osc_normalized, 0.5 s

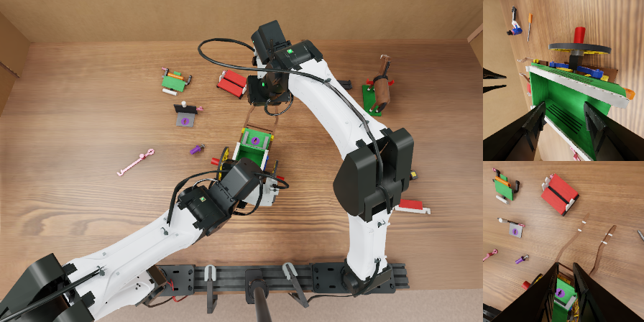R 453 -24 146, 25 23 -94, 15 -97 -20, 23. L 256 21 116, 58 -26 -77, -77 15 -62, 56. Camera 59 26 791, 32 0 -95, -2 -100 0

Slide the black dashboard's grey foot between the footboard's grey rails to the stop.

[0.074, 0.169, -0.071, 0.187, -0.271, 0.420, 0.49, 0.000, 0.000, 0.000, 0.011, 0.000, -0.003, -0.21]
